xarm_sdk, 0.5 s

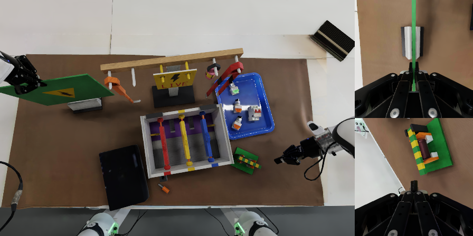R 370 -440 144, -45 58 -68, 44 -53 -73, 0. L 661 488 305, 0 -4 -100, -99 -16 0, 6. Camera 454 18 866, 15 -2 -99, 0 -100 2
right.set_servo_cartesian([370.3, -440.4, 143.6, -133.1, -0.9, 38.8])
right.set_gripper_position(0)
left.set_servo_cartesian([660.6, 488.2, 305.1, 179.8, -2.2, -80.8])
left.set_gripper_position(55)

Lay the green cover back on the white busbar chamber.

right.set_servo_cartesian([370.3, -440.4, 143.6, -133.1, -0.9, 38.7])
right.set_gripper_position(4)
left.set_servo_cartesian([602.2, 453.4, 421.4, 179.6, -1.6, -80.6])
left.set_gripper_position(0)
